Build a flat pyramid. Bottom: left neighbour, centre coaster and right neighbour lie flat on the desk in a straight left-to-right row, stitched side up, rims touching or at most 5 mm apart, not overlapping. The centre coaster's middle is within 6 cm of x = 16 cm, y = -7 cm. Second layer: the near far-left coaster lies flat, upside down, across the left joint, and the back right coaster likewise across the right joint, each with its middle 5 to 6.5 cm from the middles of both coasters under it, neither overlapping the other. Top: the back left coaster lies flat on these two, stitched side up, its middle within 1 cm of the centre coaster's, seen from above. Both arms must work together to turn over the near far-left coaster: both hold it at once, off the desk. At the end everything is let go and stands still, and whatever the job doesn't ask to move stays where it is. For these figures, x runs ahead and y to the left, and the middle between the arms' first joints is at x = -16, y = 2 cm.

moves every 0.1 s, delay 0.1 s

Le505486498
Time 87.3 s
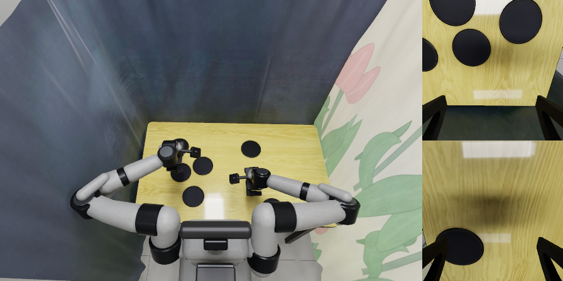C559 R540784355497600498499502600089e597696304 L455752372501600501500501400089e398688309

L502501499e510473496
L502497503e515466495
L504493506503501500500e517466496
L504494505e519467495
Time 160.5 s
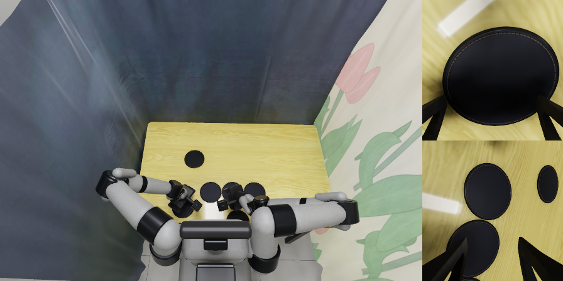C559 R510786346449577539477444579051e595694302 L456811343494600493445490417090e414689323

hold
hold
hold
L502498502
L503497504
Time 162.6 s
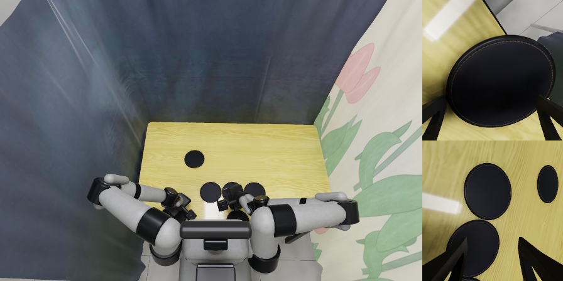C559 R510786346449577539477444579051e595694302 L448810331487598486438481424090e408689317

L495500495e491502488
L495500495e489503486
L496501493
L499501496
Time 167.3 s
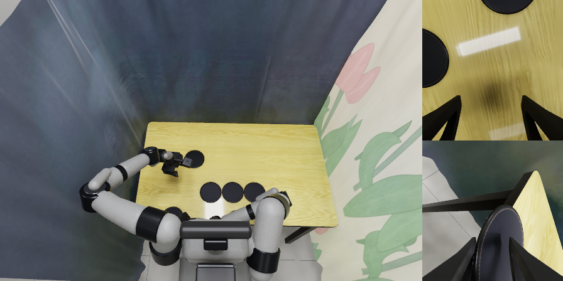C559 R445809317420559512453426548029e561745325 L452784376527596491474498403060e404687313

R500485505501501499490
R497484505500500500488
R496484507500500500494
R495485508500500500488
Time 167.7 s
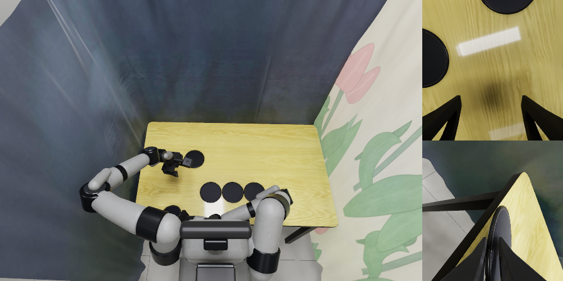C559 R444803318420559512453426548011e561742326 L452784376527596491474498403060e404687313

R495485509501500500491
R498493505500500499495
hold
R508495507
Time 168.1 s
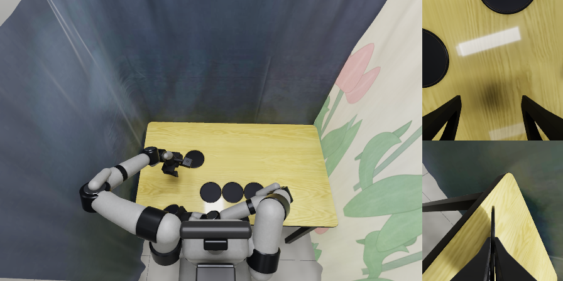C559 R442797321419557512454425548004e562740328 L452784376527596491474498403060e404687313

R514488514
R519487520
R517485521
R510491511
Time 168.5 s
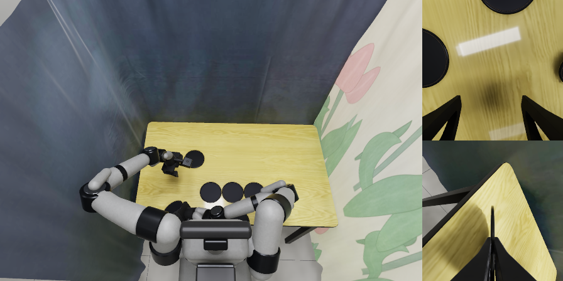C559 R447794326420559512453426549003e566735329 L452784376527596491474498403060e404687313

R505497504
hold
hold
hold
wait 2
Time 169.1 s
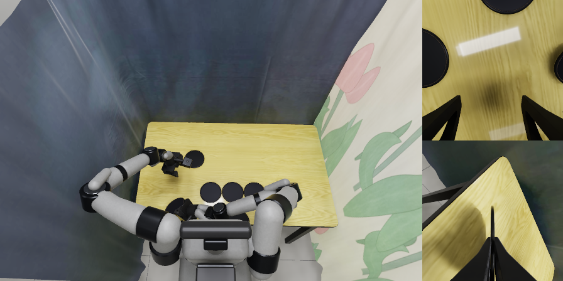C559 R449792328420559513453426549004e568732329 L452784376527596491474498403060e404687313

hold
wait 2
R509495505495504503497
R519489510490509506497
R538485522483515510497
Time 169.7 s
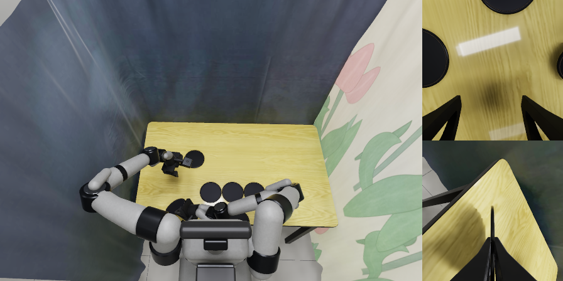C559 R451790328419558512456428553004e571730327 L452784376527596491474498403060e404687313

R551484526478518513497
R563488530476520512497 L511496498499501496500
R566490529477520512497 L522492495497501492500
R566488528477520512497 L541486491496503486494
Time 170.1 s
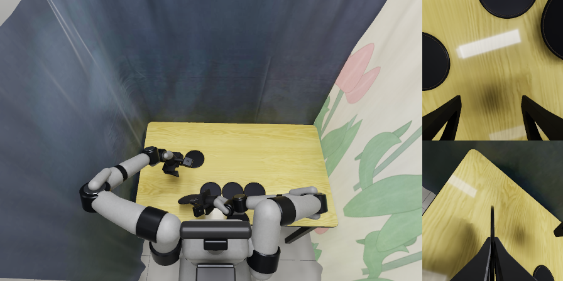C559 R470782338413546515484443580004e588721315 L455783376531595490475498403060e404687313

R566488528477520512497 L555482486494505482494
R566488528477519512497 L564479484493507479492
R566490527477518511497 L563479484493506479500
R564493525478517510497 L559481484493505480494
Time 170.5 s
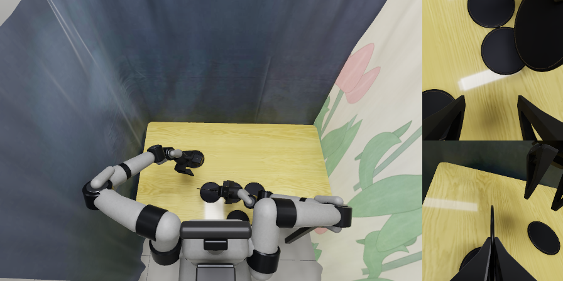C559 R494774349409534525516472595004e598708302 L476775372553583481469499405051e404690316

R560493524480517509497 L557482484494506481500
R542496516486512506497 L541487489496504486500
R527499510492507503497 L528491492497503491500
R512501503496502502497 L513496496499501496500
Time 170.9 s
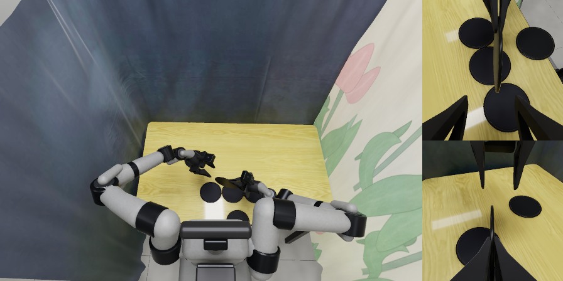C559 R514770358411530535536498593004e600698294 L496769367568567471462499407046e406696321

R505501501 L504499499
R503504500
R502503500
R502503500
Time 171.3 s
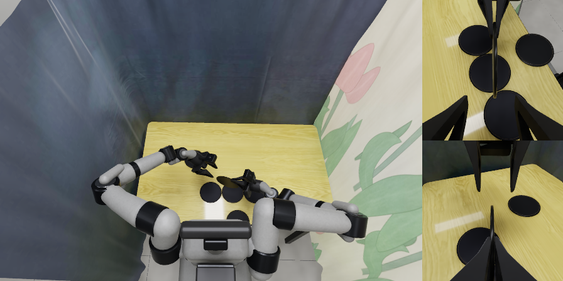C559 R515770358411529535537501593004e600697293 L497768367570565471462499408046e407697322

R502503500
R502503500
R501502500
hold
hold
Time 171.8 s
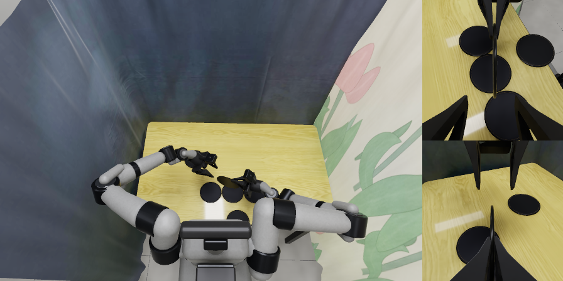C559 R516770358411530535537501593004e600697293 L498768367570565471462500408046e407697322

hold
L506506497500500500491
L512513494500500500491
L515518492499500500487
L516520491499501501492
L513516494499500501482
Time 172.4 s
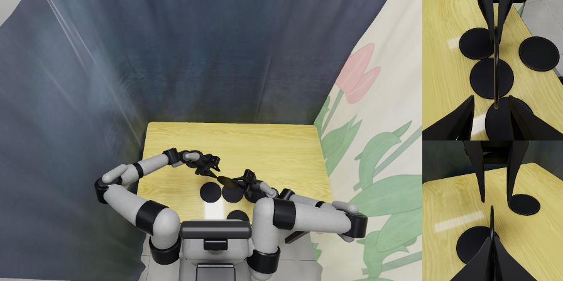C559 R516770358411530535537501593004e600697293 L502772365571564471462500407031e408700324

L511512495500500501487
L504509498500500501478
L500506499500500501485
L498503501
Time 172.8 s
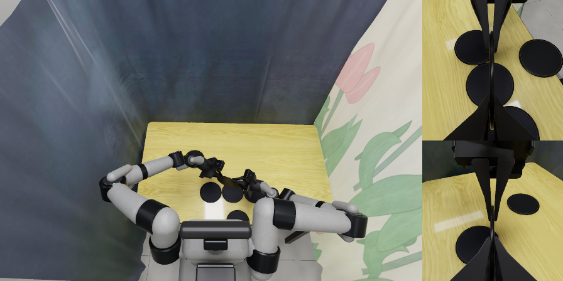C559 R516770359411530535537501593004e600697293 L506776363571564471461500408004e410703326

L498502501
L498502502
L498502502
L498502502
L498502501
L498502501
L498502501
L498502501
L498501501
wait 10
L500502499496497501497
L499503499493494502497
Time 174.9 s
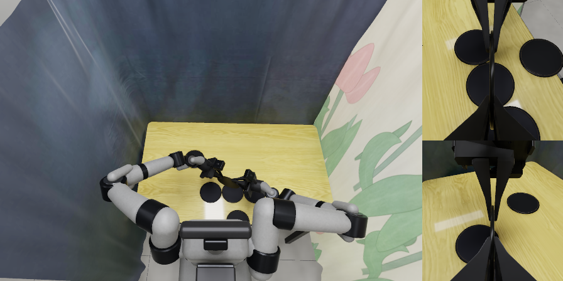C559 R516771359412531535538501593003e600697293 L507776363571564470462500408003e410703326

L497505499486487503497
L496507499480481504497
L494509501477477506497
R498498500 L493511502476475507500
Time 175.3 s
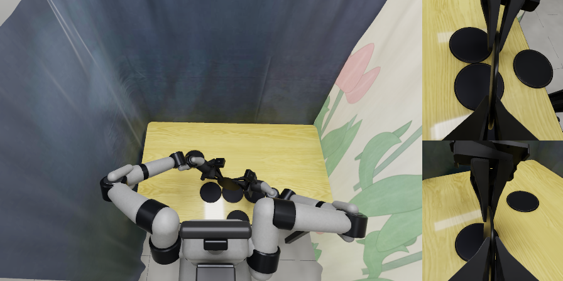C559 R517772359412531536538501593006e600697293 L507777361573561469478478405005e410703326

R498498500 L492513504476474507494
R498498499501500501494 L490514506477474508493
R497496500501500501492 L488516507477473509492
R497494500501499501491 L486517509477473509491
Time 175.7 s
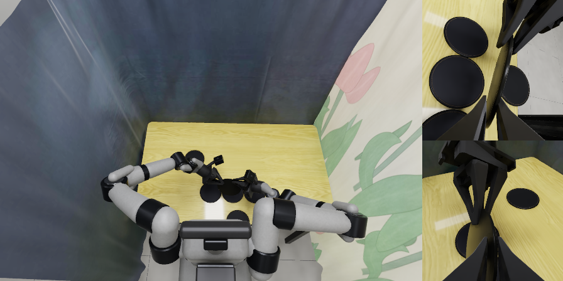C559 R518773358412532536539502592011e600698293 L507779358577556470508445417010e410705326

R496494499501499501490 L485519510477473510490
R495493499501499501489 L483520512477473511488
R494492499502499502488 L481522514478473512486
R494491499502498502490 L479523516479472512485
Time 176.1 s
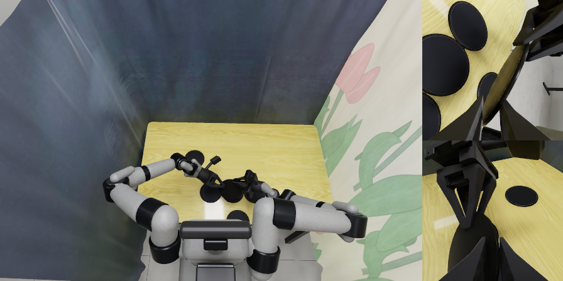C559 R518774359413533537540502592014e600698293 L507781355581552473534421449017e410708327

R493490499502498502490 L477524518482474513483
R492490498502498503490 L476525521485476513481
R492490498502497503490 L475525524492481512480
R491489497502497503490 L473525527498485511480
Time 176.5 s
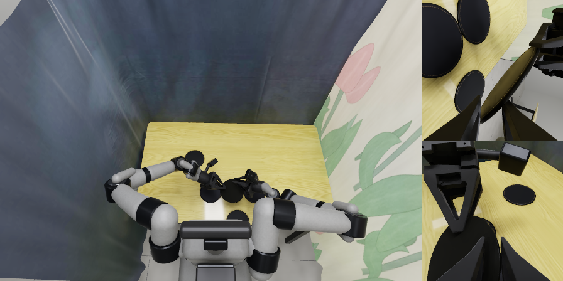C559 R519774359414534538541502591016e600698293 L508781352583550475547414483021e411711327

R490489496502497503490 L472532528502488511480
R495497497 L485525515501493503490
R503504500 L509506500
R503503500 L511498501500500497500
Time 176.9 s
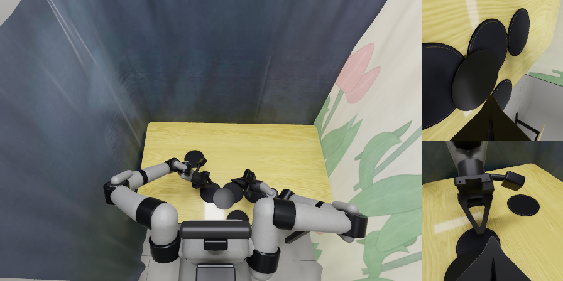C559 R516770358412529536538501592000e600697293 L498794359578561485560421489000e410712325

L500500500500500500500
L500500500
L502497502
L504496502
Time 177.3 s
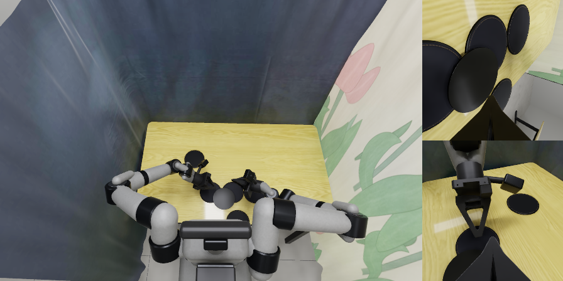C559 R516770358412530536538501592000e600697293 L498794358578561484560421489000e410713326

L504496502
R501503496497502502514 L500493506505504499514
R502505493494504504506 L495491511510509500509
R506511484487509508506 L488486517516516502523
R509515477483513511500 L484482525522520502516
R511521469478515514507 L483482530523523503526
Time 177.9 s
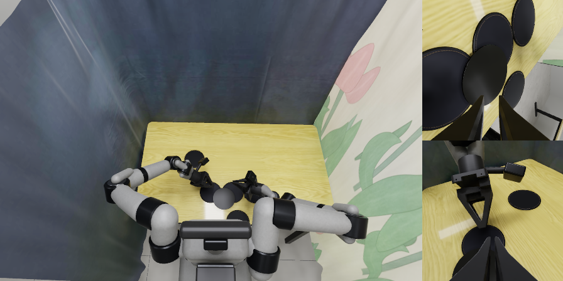C559 R518773355413528540545513589004e600698292 L494793361572567481559427466019e410710327

R510520469477516515506 L482485529522524504517
R511520468477517515509 L484492533519525507521
R511520467477517515506 L488496537517526508514
R511521467477517515509 L493501540514528509517
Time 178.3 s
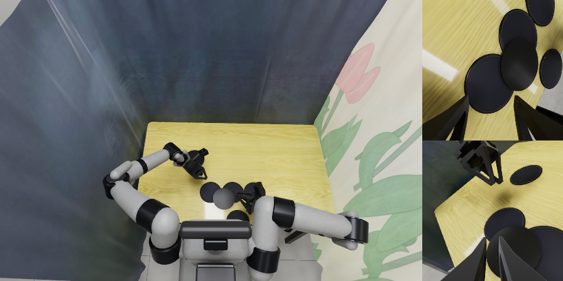C559 R522781343417525551556549567014e601699288 L483791373557579479547448429048e413703329

R512521468477517515506 L494505541513529511510
R512521468477517515509 L495509542512529512515
R512521468477517515506 L497510540511530512510
R511521467477517515509 L496510540511530512515
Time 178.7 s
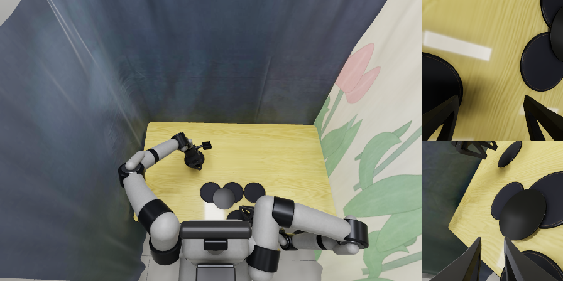C559 R527789330425525561554577534024e601702286 L476795391532592477522470407067e425702337

R511521467477516515506 L496511539511529512510
R511521467477516515509 L495512538511528511514
R511521467477516514506 L496513536510528511509
R509518470480514512506 L501519521505519507507
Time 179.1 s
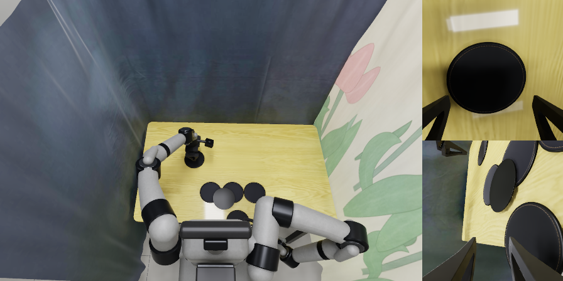C559 R531797318434530569539592497034e601704284 L470799410505599488487488401084e438704343

R508515475483511510500 L507525507501510503500
R506510484489507506500 L509519499499504500500
R504507490493505503500 L510511498
R503504494497503501500 L508505499
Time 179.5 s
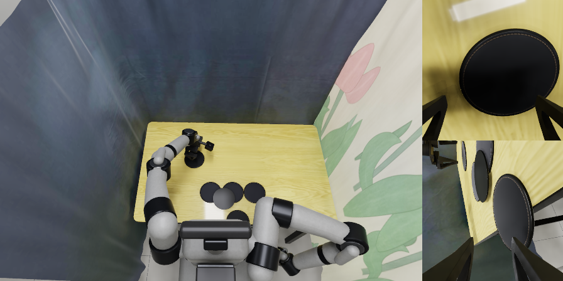C559 R533802311439535571525594475038e601705283 L469807414496599490476490403088e445709345

R502502496 L507504499
R501502498 L507503498
R501502498 L507502498
R501502498 L507500499
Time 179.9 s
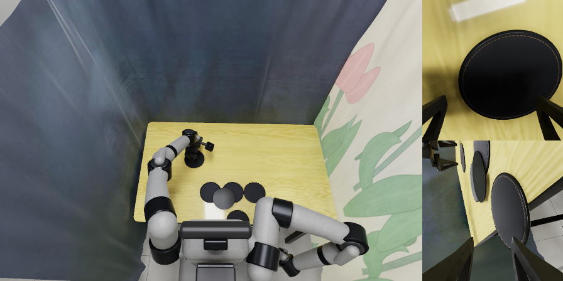C559 R533802310440535571523593473038e601705283 L468808414496599490476490403088e446710345

R501502498 L507500499
R501502498 L507500499
R501501499 L507500499
L506501499
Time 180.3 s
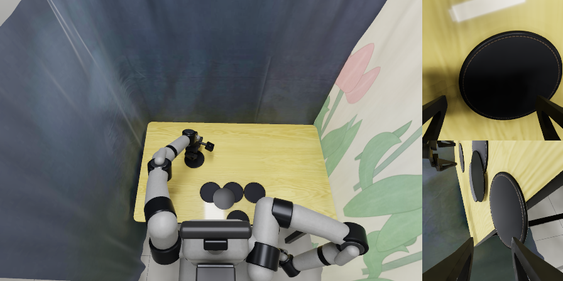C559 R534803310440536571523593472038e602705283 L469808414496599490476490404088e446710345

L504501499
L503500500
L501500500
hold
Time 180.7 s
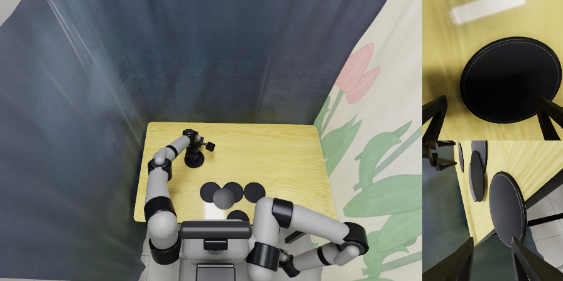C559 R534803310440536571523593472038e602706283 L470808414498599490475490404088e446711345

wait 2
R501510498 L500506499
R503520497 L500511498500501501500
R500523499 L501510497
R494518504 L501504498
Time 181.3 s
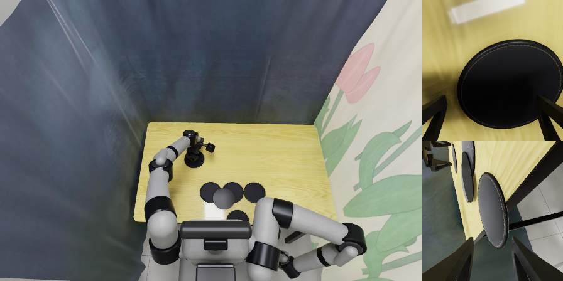C559 R536808308441538571525592471038e602709283 L470811413497599489475489404088e446712345

R489510509 L497500493
R488505511 L495499488
R487503513 L491500480
R488502515 L486499478
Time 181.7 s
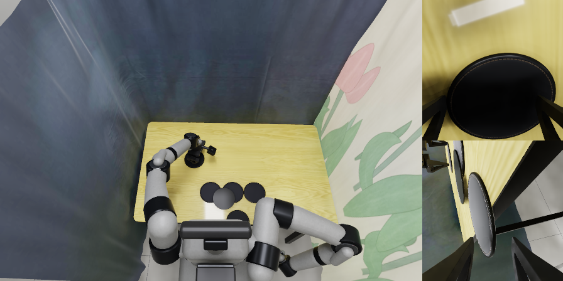C559 R533812310440538571524592470038e601714284 L472811409498599490473490404088e443711344

R491494511501499501491 L485499475
R495487507501500501491 L485499476
R497484505501500500481 L484499471
R499485501500499499487 L483499466
